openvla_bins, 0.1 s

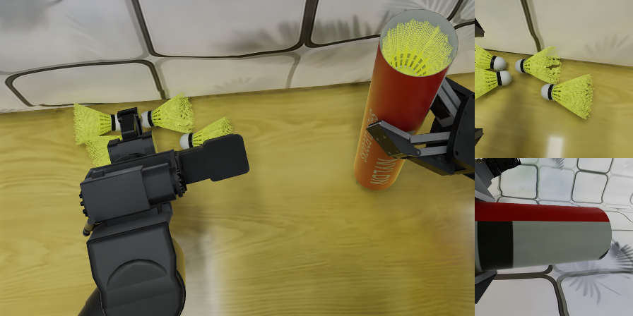R 164 -65 613, -89 -41 -20, 36 -90 24, 66. L -132 -6 778, -13 -19 97, 21 95 22, 89. Camera 844, 0 -31 -95

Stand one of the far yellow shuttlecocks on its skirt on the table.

128 128 128 128 125 132 59 127 127 130 125 125 125 210
